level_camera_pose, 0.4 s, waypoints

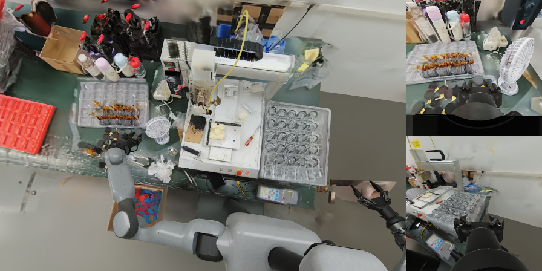R 731 983 -43, -20 58 79, 97 3 23, 89. L -412 1272 251, 10 79 61, 99 -1 -16, 45. Camera 1334, 0 98 19, 100 0 0
R683746239480558579597503523089 L397818313510579561599499484045

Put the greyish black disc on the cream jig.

L393805293530574560594486470000
